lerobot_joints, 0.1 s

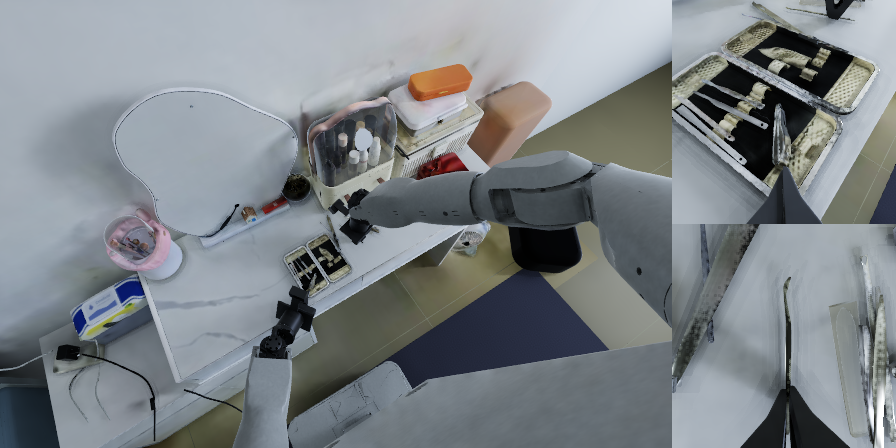R joints -45 -34 93 57 -86 -42 -12, 539 -247 13, 5 2 -100, 34 -94 0, 2. L joints -5 9 -28 -64 -6 -7 23, 443 -27 23, 54 -69 -49, -78 -62 0, 0. Torso joints -52. Base. Head -28 62. Camera 181 27 966, 40 -22 -89, -49 -87 0
{"right_j1.pos": -45.0, "right_j2.pos": -34.0, "right_j3.pos": 93.4, "right_j4.pos": 56.5, "right_j5.pos": -86.0, "right_j6.pos": -42.1, "right_j7.pos": -11.6, "right_grip.pos": 2, "left_j1.pos": -4.6, "left_j2.pos": 9.3, "left_j3.pos": -27.5, "left_j4.pos": -64.2, "left_j5.pos": -5.9, "left_j6.pos": -7.5, "left_j7.pos": 22.5, "left_grip.pos": 0, "t1.pos": -51.8, "forward.pos": 0.0, "left.pos": 0.0, "turn_left.pos": 0.0, "pan.pos": -28.0, "tilt.pos": 62.0}

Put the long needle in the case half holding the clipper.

{"right_j1.pos": -44.9, "right_j2.pos": -35.6, "right_j3.pos": 92.3, "right_j4.pos": 60.1, "right_j5.pos": -88.2, "right_j6.pos": -42.6, "right_j7.pos": -15.7, "right_grip.pos": 0, "left_j1.pos": -4.6, "left_j2.pos": 9.3, "left_j3.pos": -27.5, "left_j4.pos": -64.2, "left_j5.pos": -5.9, "left_j6.pos": -7.5, "left_j7.pos": 22.5, "left_grip.pos": 0, "t1.pos": -51.8, "forward.pos": 0.0, "left.pos": 0.0, "turn_left.pos": 0.0, "pan.pos": -28.0, "tilt.pos": 62.1}
